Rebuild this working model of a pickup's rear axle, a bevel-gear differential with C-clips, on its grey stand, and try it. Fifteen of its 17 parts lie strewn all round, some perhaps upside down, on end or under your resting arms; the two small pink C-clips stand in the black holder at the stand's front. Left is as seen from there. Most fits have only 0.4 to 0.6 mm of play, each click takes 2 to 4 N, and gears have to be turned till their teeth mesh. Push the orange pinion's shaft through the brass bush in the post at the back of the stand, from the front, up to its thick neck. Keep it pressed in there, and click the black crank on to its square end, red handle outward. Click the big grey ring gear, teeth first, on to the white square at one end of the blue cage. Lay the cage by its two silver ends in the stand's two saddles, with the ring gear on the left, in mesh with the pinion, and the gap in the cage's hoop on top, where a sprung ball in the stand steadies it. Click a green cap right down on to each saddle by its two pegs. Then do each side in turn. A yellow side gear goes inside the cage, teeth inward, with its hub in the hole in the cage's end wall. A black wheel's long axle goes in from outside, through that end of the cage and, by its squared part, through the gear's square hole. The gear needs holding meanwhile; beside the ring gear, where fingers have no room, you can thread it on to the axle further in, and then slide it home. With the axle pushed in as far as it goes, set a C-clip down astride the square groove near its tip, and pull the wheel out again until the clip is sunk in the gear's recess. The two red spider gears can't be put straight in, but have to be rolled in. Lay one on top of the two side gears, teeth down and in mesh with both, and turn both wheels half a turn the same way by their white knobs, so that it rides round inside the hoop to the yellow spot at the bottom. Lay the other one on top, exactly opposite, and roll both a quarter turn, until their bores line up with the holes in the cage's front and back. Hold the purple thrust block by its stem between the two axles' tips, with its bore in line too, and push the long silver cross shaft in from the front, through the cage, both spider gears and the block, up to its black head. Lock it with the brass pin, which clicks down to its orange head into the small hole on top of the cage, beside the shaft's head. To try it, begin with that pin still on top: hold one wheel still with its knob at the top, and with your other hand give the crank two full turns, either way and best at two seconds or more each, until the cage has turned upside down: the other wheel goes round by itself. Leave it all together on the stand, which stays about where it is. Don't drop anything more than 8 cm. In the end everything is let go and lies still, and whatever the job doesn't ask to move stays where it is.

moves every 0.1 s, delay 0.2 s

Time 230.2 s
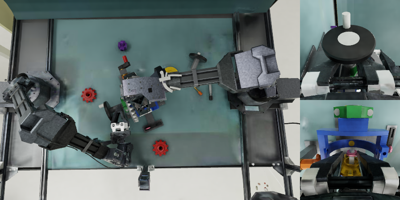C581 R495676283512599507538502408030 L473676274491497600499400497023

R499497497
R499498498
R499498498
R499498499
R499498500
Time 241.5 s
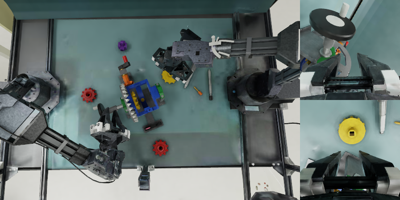C581 R524680311498600503580504441039 L468661270488532594442421520034

R504510501 L499485515493493484500
R503509500 L499482518491491480500
R503509500 L499482519490491480500
R503509500 L499482518490490480500
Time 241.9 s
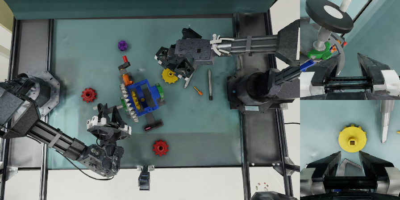C581 R525681312498600503580504441039 L468657273488541591429433521034

R503508500 L499483517491490480500
R502506500 L499483517491489480500
R501503500 L499483517491489480500
R501502501 L499483517492489480500
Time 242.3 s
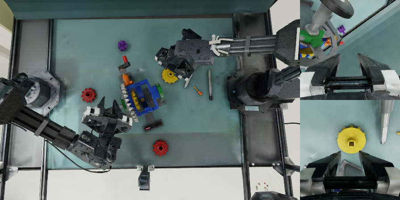C581 R526683312499600503581502441039 L468652277489554584413454519034

L498484517492489480500
L499485517491488480500
L499485517491488480500
L499485517491487481495
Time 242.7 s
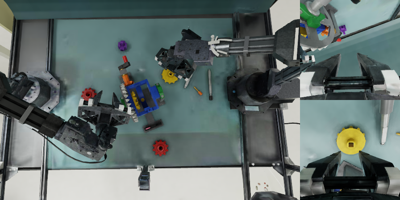C581 R526683312499600503581502441039 L468646282494565575403480510034

L499485516492487481495
L500485516492487480500
L500486516492487481500
L500486516492486481500
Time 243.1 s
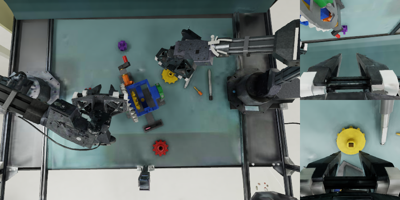C581 R526683312499600503581502441039 L467640287499574568400502496030

L500486516492485481500
L499486516492485481500
L499487516492485482500
L500491511494490488500
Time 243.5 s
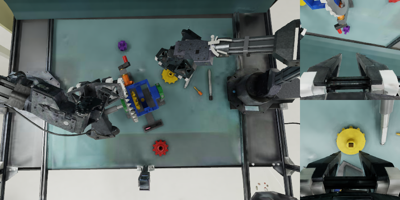C581 R526684312500600503581502441039 L467636291504579561404520481030

L501492510495491489500
L502493509495491488500
L501491511495490488500
L501495508497493492500
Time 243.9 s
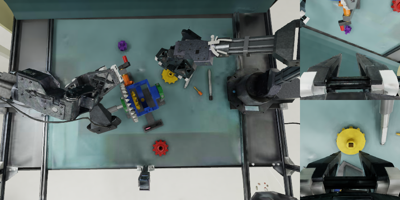C581 R526684312500600503581502441039 L467632294510582556410531470030

L501496508497493493500
L501496507496493492500
L501495508496492491500
L501495509496492491500
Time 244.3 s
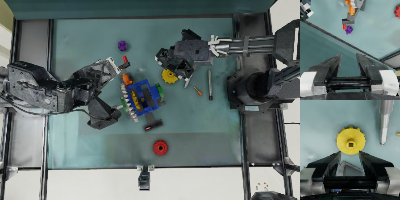C581 R526684312500600503581502441039 L467630296513584553416538461030

L502495508497493492500
L501498506498495495500
L501500504499496497500
L501501503499497498500
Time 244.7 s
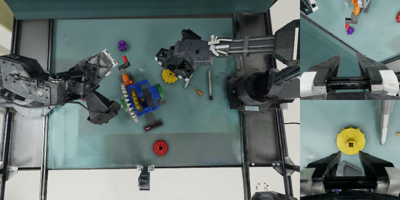C581 R526684312500600503581502441039 L466628297516584551420542456030

L501501504500497498500
L501501504500497498500
L501501504500497498500
L501501503
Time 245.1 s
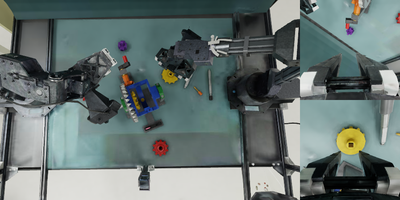C581 R526684312500600503581502441039 L466628297516584551421542455030

L501500502
hold
hold
hold
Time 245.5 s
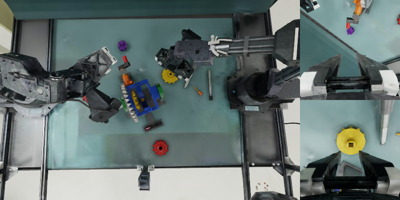C581 R526684312499600503581502441039 L467628298516584552422543454030

hold
R500503500
R501507500
R501507500
R501509500
R501510500
R502509500499500500500
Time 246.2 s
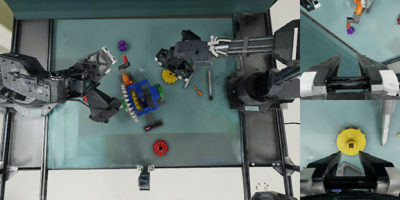C581 R526685312499600503581502441039 L467628298516584552422543454030

R501509500
R502510500
R501509500
R501509500
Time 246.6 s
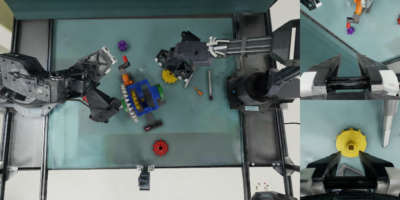C581 R526688312498600502581503441039 L467628298516584552422543454030

R501509500
R502508500
R502509500
R502510499
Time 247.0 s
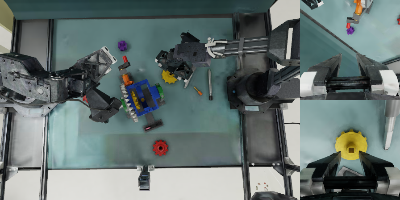C581 R526690312498600502581503441039 L467628298516584552422543454030

R501508500
R501509500
R501509500
R502509500
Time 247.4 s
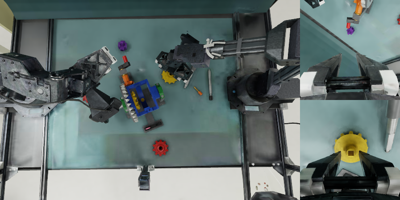C581 R526693312498600502581503441039 L467628298516584552422543454030

R502506500
R502504500
R501502500
R501502500
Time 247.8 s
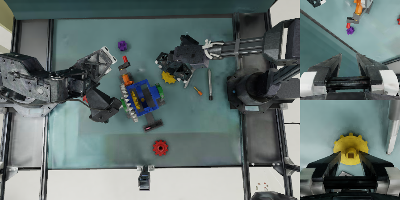C581 R527694312498600502581503441039 L467628298516584552422543454030

R501501500
hold
hold
hold
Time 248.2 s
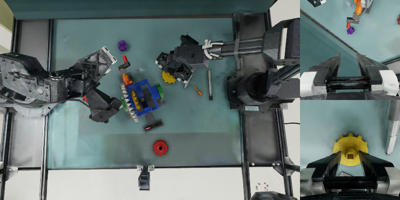C581 R527695312499600502581502441039 L467628298516584552422543454030

R500501500499500500495
R500501500499500500495
R500500500500500500494
R500500499500500500494
R500500499500500500494
R500500499500500500494
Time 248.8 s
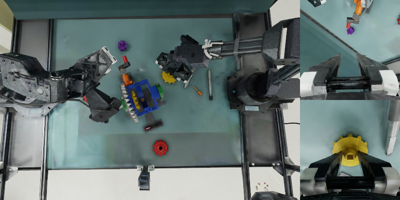C581 R527695312499600501581502441031 L467628298516584552422543454030

R499500499500500500494
R500499500500500500494
R500500500500500500494
R499499500500500500494
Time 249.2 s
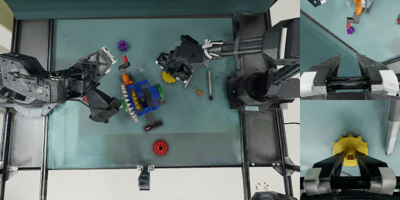C581 R527695312499600501581502441024 L467628298516584552422543454030

R499499500500500501495
R499499500500500501495
R499500500500500500507
hold
